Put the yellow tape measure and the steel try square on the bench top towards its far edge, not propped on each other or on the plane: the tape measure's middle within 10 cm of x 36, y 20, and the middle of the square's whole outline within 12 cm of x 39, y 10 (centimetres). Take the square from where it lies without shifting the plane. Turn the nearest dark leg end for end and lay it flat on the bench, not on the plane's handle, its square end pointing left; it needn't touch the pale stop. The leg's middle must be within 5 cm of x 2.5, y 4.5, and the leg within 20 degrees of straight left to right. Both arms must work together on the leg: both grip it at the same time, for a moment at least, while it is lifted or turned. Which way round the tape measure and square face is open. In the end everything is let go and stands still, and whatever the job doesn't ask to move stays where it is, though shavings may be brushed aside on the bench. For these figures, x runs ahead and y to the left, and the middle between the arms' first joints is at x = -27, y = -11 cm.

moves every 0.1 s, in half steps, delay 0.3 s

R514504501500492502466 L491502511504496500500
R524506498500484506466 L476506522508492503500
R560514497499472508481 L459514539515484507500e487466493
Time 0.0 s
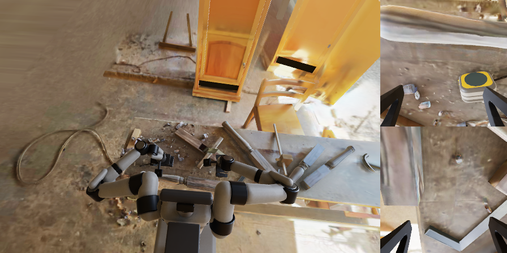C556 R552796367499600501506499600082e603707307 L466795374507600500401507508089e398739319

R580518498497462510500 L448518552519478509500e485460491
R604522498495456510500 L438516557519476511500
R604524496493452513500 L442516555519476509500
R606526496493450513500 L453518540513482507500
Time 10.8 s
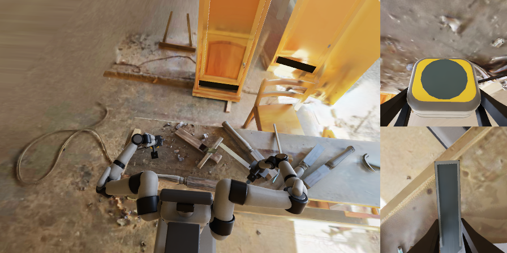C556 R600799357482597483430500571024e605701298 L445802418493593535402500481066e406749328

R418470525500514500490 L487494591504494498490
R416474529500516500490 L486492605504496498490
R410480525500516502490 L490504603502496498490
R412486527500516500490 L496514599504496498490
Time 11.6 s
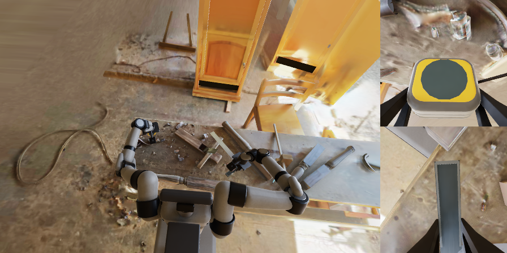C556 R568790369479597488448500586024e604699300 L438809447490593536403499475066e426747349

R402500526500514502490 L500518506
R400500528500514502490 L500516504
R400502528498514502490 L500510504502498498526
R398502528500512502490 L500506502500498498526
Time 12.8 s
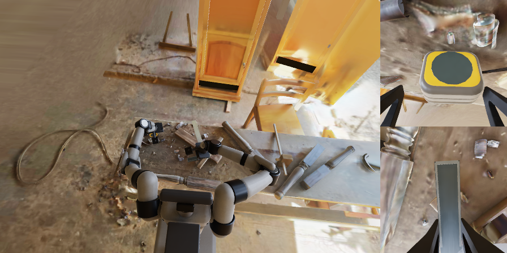C556 R514791387476597494481502598024e589718334 L441807447491593536403501474089e425747348

R400498532502516502490 L432494375478466498500
R398500532502516502490 L431512369478466496500
R396498530502514502490 L433512369479466494495e408424401
R398496532502514502490 L435510369479466494495e416380406
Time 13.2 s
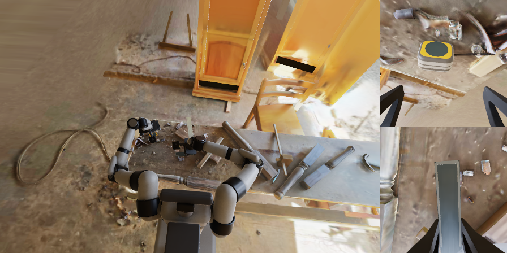C556 R494791394476597498495501600024e572726347 L433792427491596525410503457089e408741334

R398496532504516502490 L435504385482470495494
R435496521504510502490 L457508419486480499500
R435496519504508502490 L462514403484478497500
R426506530502514500490 L463510391483474489500
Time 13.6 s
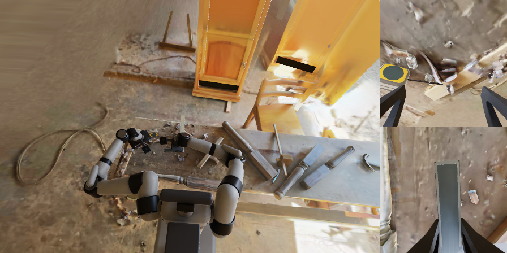C556 R475791400475597500506502600024e555730354 L422791405493599513422503437083e397721320

R405508536504516500490 L438494383483470493500e549334480
R403528522504512502490 L448476432494478498500
R413546521504510502490 L483478469500488496500
R443572515502508500490 L502496480500496496500
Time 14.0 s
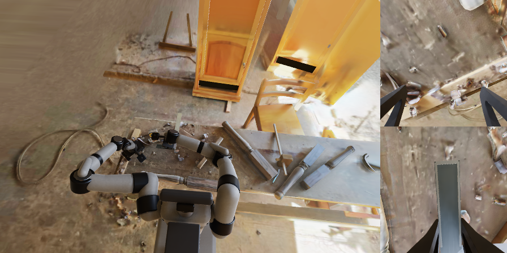C556 R461793406475597503516501599024e538733355 L413795384499600500435499424082e399695316

R463584509502504500490 L505502486
R478586502 L508502495
R488582499 L506502496
R492560501 L506502496
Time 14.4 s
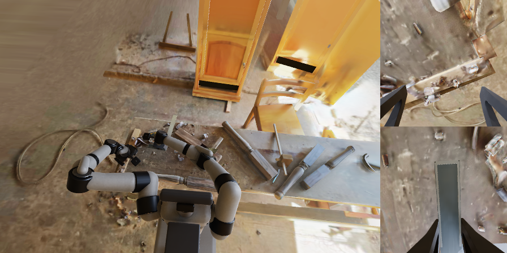C556 R452806409476597504521501598024e524737354 L412793382500600500438501422082e402687314

R490540503 L506502496
R492524505 L506502496
R490516501 L504500498
R492508501
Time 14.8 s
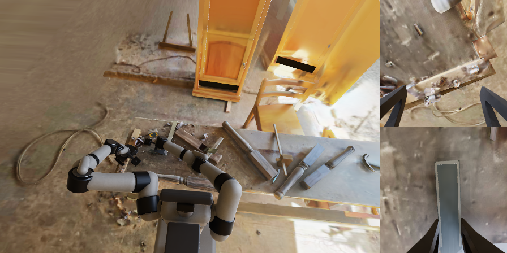C556 R453821408477597503522502597024e520742351 L412793382500600500438501422082e402687314

R494502502
R496500504
R496500504
R496500502
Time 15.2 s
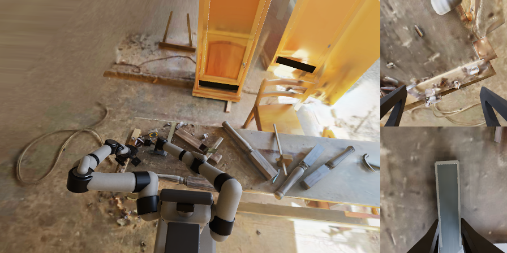C556 R451822408476597504521501598024e518742351 L413793381501600500437501422082e402687314

hold
hold
hold
R500500502500500500531
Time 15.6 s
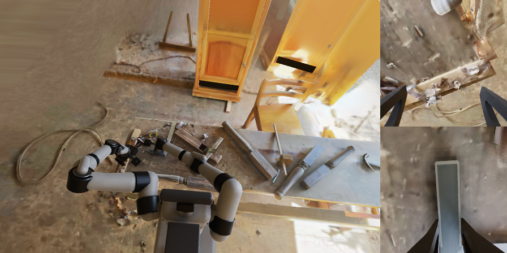C556 R451822409476597504521501598024e518742351 L413793381501600500437501422082e402687314

R500500502500500500531
R500500500500500500525
R502500500500502500506
hold
hold
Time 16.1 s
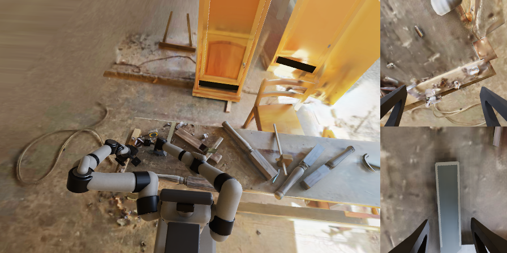C556 R451822409476597505521500598053e518742351 L413793381501600500437501422082e402687314

hold
R506478498
R512456495
R525422486
R534400473
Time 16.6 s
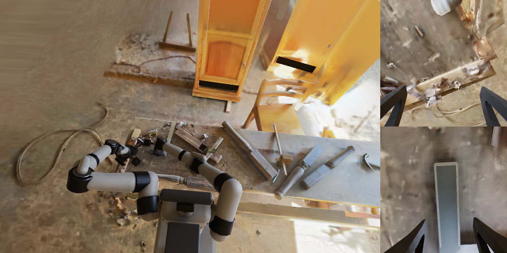C556 R451819409475597506522500598053e521742352 L413793381501600500437501422082e402687314

R547406458500474496500
R558422447500450494500
R568464452499434490500
R568490467501426490500
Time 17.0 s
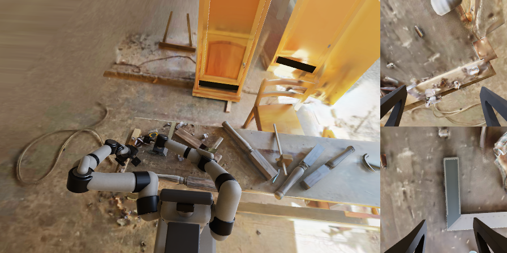C556 R455799401474597503509499600053e534736354 L413793381501600500437501422082e402687314

R563504461501422488507
R559504461503424490507
R553500464505424492506
R555500461505422492500
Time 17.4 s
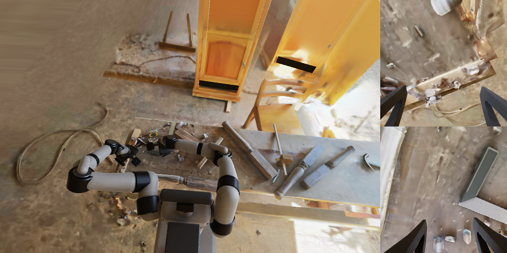C556 R465797393480598492462500592057e548726355 L413793381501600500437501422082e402687314

R557502459505422490500
R557502461505422492500
R553502462506422494506
R555504461506422494506
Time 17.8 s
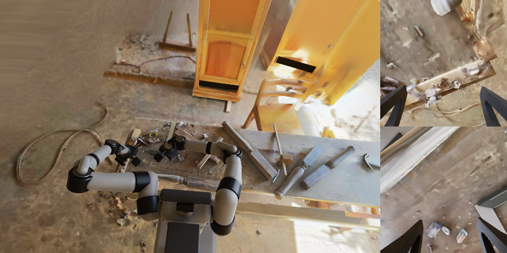C556 R474796385490599487417498556062e557719353 L413793381501600500437501422082e402687314

R555504461508422495506 L515504493500494500489
R553504460508422495500 L531506487500488500489
R551504460508422497500 L558510475498480498495
R545502460506422502500 L572508472500474500500
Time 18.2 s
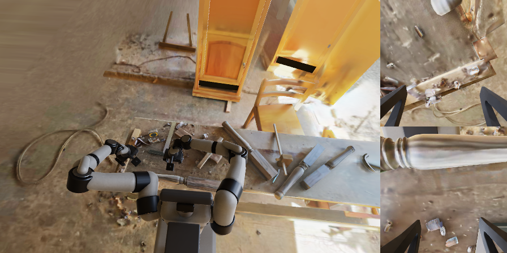C556 R484796375500599490400499492069e562715351 L415794380501600500439500421073e402686314

R545500460506422502505 L585510465500470500500
R545502460506422504505 L587510463500470500500e480532480
R543500460504422506506 L587512463500470500500e465572467
R543502460502424504500 L602508476504472498500
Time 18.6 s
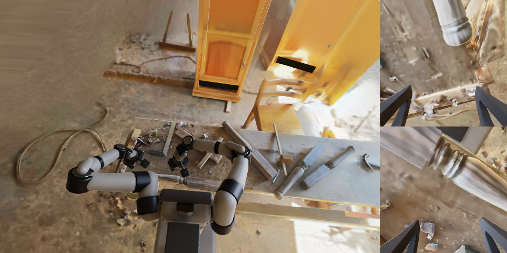C556 R494797367504600497422501438073e566715350 L429796373500600499456499410071e401689311

R539504461500432504500 L608494493508476497500
R533504461498438506500 L602490498508478499500
R526506470498456504500e525538484 L570492502508484499500
R518506476498472502500 L550498500506492498500
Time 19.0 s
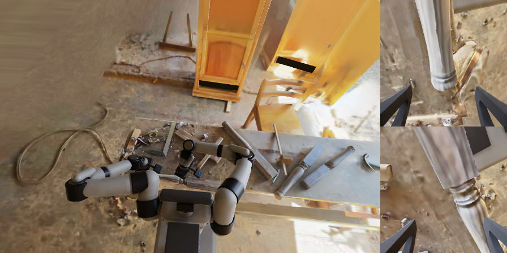C556 R502796360501600502466502406078e571721348 L447800364500600497477497403071e399698310

R509500489500486500500 L521496506504494500500
L508500499
hold
hold
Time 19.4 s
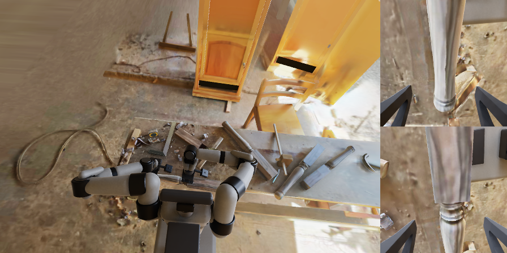C556 R504797356499600501484501401078e574727346 L455799363501600500483500401071e399703314

hold
hold
hold
hold
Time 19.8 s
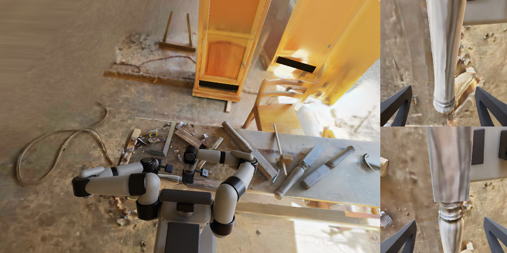C556 R504797356499600500484500401078e575727346 L455799364501600500483500401071e399704314

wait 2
R496502500500500496500 L496500500500500496500
R494502500497500490500 L492502501499500490500
R486512501499500482500e438430529 L488516501499500482500
R482522503500500478500e416426531 L476532504496498480500
